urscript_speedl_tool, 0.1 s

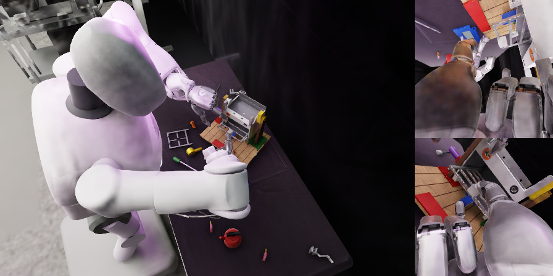R 68 944 642, -9 2 100, 4 -100 2, 37, tips -53 -71 197, -49 -117 197, -27 -77 96, -7 -80 91, 11 -88 81. L 30 901 704, 51 82 -26, 82 -55 -13, 67, tips -57 57 196, -57 136 197, -27 77 97, -6 80 92, 12 87 83. Camera 1063, -1 83 56, 100 1 0

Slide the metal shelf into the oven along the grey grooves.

speedl(in_tool([0.079, 0.031, -0.020, -0.33, -0.31, 0.84]), a=5) # right
rq_move(219) # right
set_thumb([0.036, -0.063, -0.023]) # right
set_index([0.031, 0.078, -0.023]) # right
set_middle([0.000, 0.000, 0.000]) # right
set_ring([0.000, 0.000, 0.000]) # right
set_little([0.000, 0.000, 0.000]) # right
speedl(in_tool([-0.101, -0.027, -0.120, 0.00, 0.00, 0.00]), a=5) # left
rq_move(71) # left
set_thumb([0.000, 0.000, 0.000]) # left
set_index([0.000, 0.000, 0.000]) # left
set_middle([0.000, 0.000, 0.000]) # left
set_ring([0.000, 0.000, 0.000]) # left
set_little([0.000, 0.000, 0.000]) # left
